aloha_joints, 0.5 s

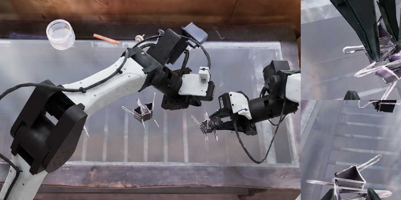R joints -1 112 58 -48 -56 -104, 276 -173 47, -11 83 -54, 99 13 0, 27. L joints -42 134 103 -34 38 52, 325 -124 61, -16 -69 -71, -97 23 0, 0. Camera -6 1 877, 38 -1 -92, 0 -100 1
[-0.737, 2.332, 1.792, -0.588, 0.668, 0.912, 0.00, -0.012, 1.949, 1.005, -0.835, -0.982, -1.822, 0.27]

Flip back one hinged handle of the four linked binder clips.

[-0.732, 2.441, 1.899, -0.701, 0.724, 1.075, 0.00, -0.011, 1.949, 1.005, -0.835, -0.982, -1.822, 0.13]
